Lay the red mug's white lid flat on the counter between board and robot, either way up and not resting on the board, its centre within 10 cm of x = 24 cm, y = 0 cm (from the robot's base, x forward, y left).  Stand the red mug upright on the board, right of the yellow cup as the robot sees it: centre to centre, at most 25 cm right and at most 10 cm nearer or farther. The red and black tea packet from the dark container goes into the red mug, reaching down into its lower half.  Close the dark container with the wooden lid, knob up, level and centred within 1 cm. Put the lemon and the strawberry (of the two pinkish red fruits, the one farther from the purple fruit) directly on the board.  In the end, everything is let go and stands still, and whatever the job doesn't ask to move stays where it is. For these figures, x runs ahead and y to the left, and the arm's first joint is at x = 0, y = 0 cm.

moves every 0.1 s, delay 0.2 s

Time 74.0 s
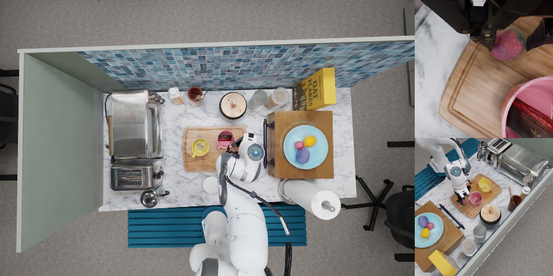C588 R547756238501600498585500553051e518604156

R500500500
hold
hold
R499500497
R499500497
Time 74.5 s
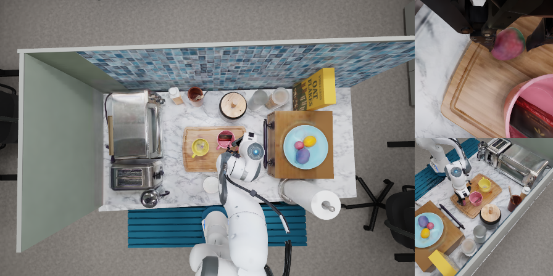C588 R547756239501600498585500553051e518604157

R499500497
R499501497
R499503497
R499503497
R499503497
R499503497500500500518
R499503497500500500518
R499503497500500500518
R499502498500500500512
hold
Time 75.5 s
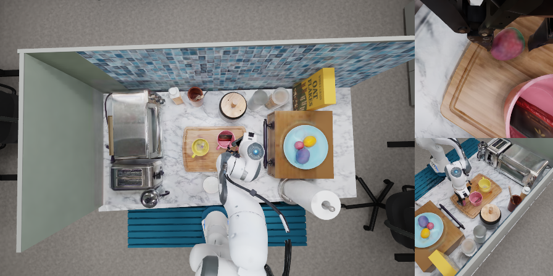C588 R547757238501600498585500553064e518604157

R500498502
R500497502
R500497502
R500498502
R500498502
R500498501
R499498500
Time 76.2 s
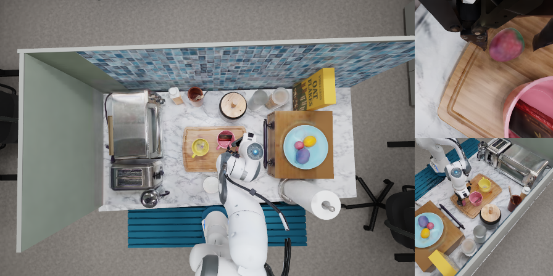C588 R547757238501600498585500553068e518604157

R499498500
hold
hold
hold
hold
hold
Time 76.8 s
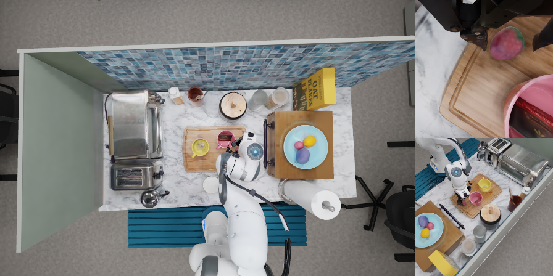C588 R547756238501600498585500553068e518604157

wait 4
R500485500
R500469500
R501448500
R501431497499501500500
R522427499499511501500
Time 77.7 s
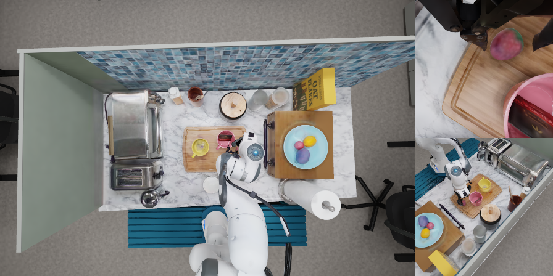C588 R547752239502600499585499553068e518603153

R542430501499520501500
R565442503498529501512
R579454505497535500512
R584464508497538500510
R584470512497539501500
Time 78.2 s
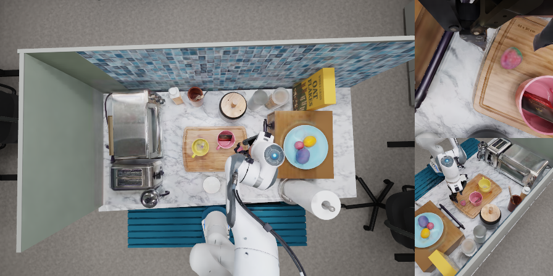C588 R561726240501600502595499530079e519599142

R584476515497539501500
R584480518497539502500
R584486521497539503500
R585490523498539504500
R587495524498539503500
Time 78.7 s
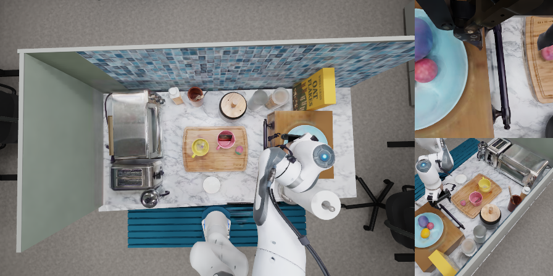C588 R592714241503600502598498479080e525602148

R588499525498539503500
R587502525498538503500
R585505526498537503500
R572508525498530503500
R560510524498525503500
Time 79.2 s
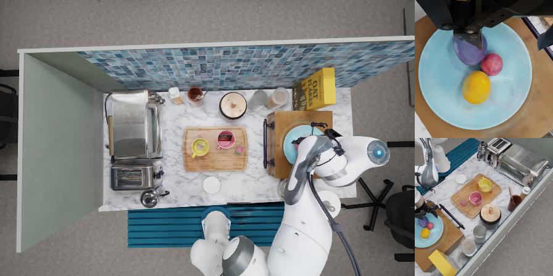C588 R624709245502600502575500434080e536612162

R537511522498515503500
R519510519498507502500
R505508516498502502500
R498506513
R496505510499499503500
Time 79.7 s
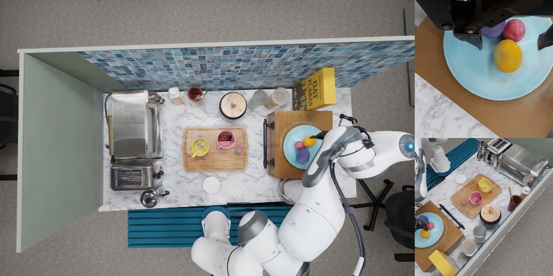C588 R640710249502600501558499419080e547624171

R496506508499499503500
R498506508
R501504506
R502501504
R501498502
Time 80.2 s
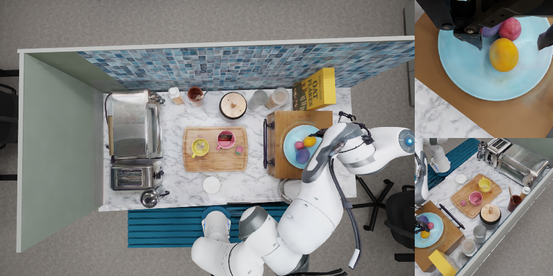C588 R639712251499600499558500419080e548627174

R500497500
R499497499
R499498498
R498500498
R498500498
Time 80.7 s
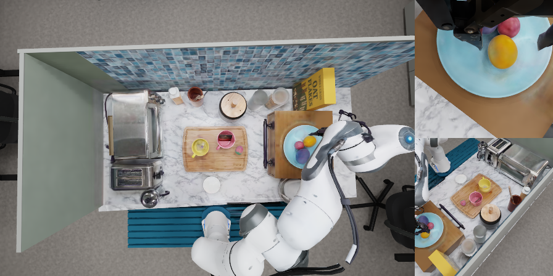C588 R639712252500600499558500419080e549629175

R498500499
R498500499
R498500499
R498500499
R498510498
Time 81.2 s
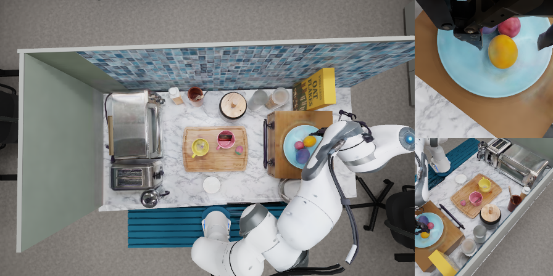C588 R640712252500600499559500419080e549629175

R498520498
R498528499
R501532501
R503533504
R504533505
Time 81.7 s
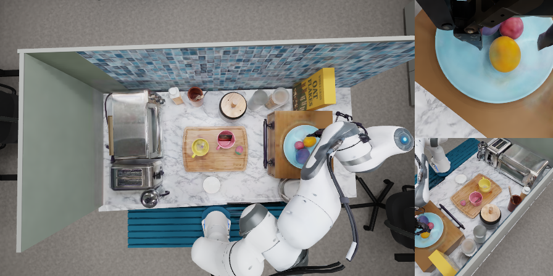C588 R638717250498600498559500419080e549629175

R504524506502500498500
R504515506502500498500
R505507507502500498460
R505503508503500498460
R505502508503500498460
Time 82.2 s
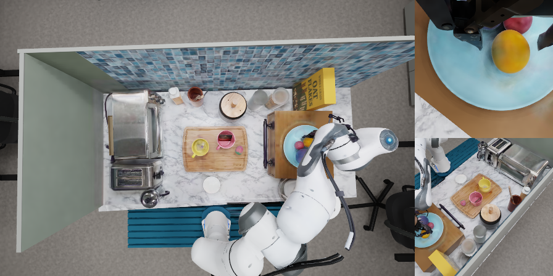C588 R638725249498600498559499419078e549630176

R504502506502500498460
R502502503501500499460
R501503501501500500460
R500488500500500500460
R500473499500500500460
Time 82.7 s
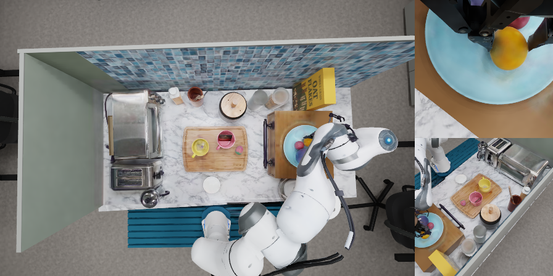C588 R639725252500600500559500419055e549629176

R499461499
R499451498
R498459495
R499472493
R499485492497501501490
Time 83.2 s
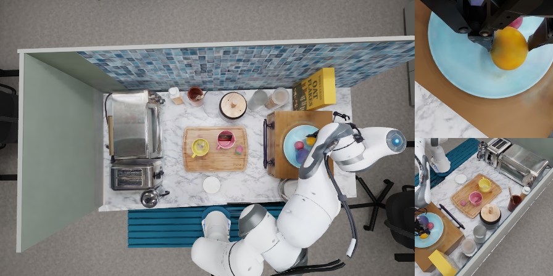C588 R639716253501600503559502420055e548628174

R499493492496501501490
R499495492496501501490
R499495493496500501490
R501494494496501500490
R502495496
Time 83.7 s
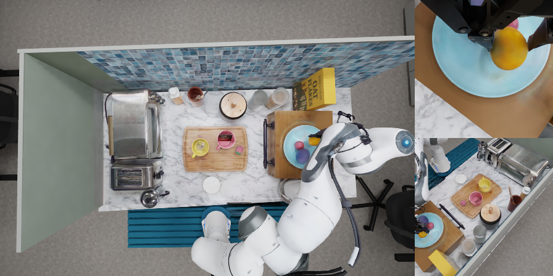C588 R638713252499600502559502420055e548627173

R503498499
R502501501
R502503501
R501503501
hold
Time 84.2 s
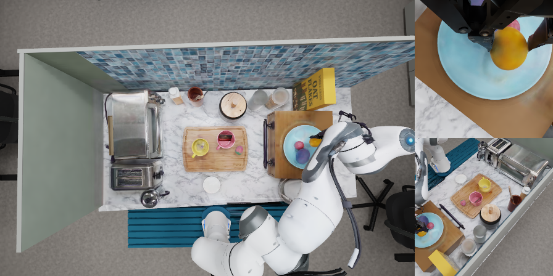C588 R639711251500600500559500419055e549627174

hold
hold
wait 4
R486484495
R473469491
R450461483
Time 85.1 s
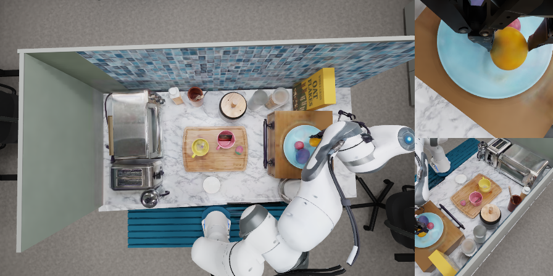C588 R639712252500600499559499419055e547626173

R428460476
R411478468
R403497463
R404519461
R405533459503499502490
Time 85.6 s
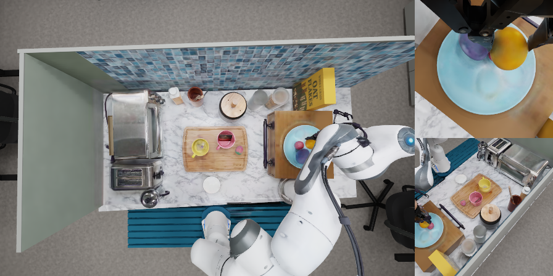C588 R620699247501600497558497419055e537614164

R408542460503499501490
R410545461504499501490
R411546463504499501490
R412546464504500500490
R415547465505500500490
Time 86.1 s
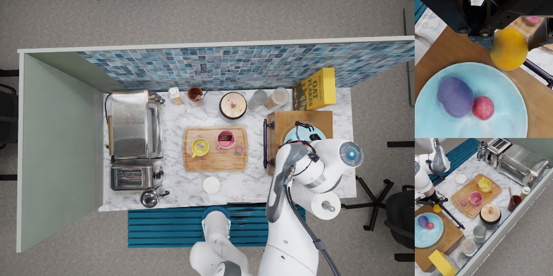C588 R590712236500600496559497419055e524601147

R417547467505500500490
R419547467505500500490
R420547468504500500490
R425548469504500500490
R429549471504500500490
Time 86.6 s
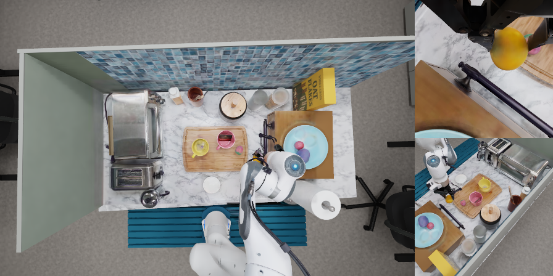C588 R562729226500600496559497419054e519597134

R448550477504501500490
R465550483504501501490
R482540489503501501490
R492532494503501501490
R495524498502502501490
